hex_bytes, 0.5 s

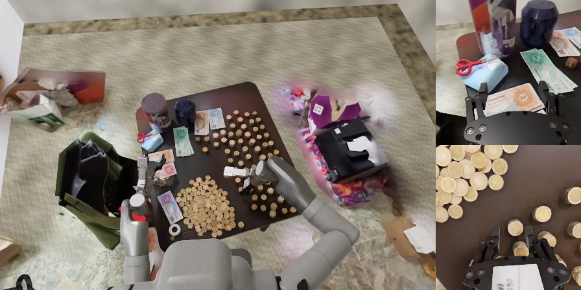R 101 1186 407, -34 94 6, 19 1 98, 35. L -298 1128 540, 8 24 97, 100 0 -8, 70. Camera 1238, -1 88 47, 100 1 0

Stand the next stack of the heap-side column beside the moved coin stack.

7FE81E7FD8008008007CA800800800800800800000
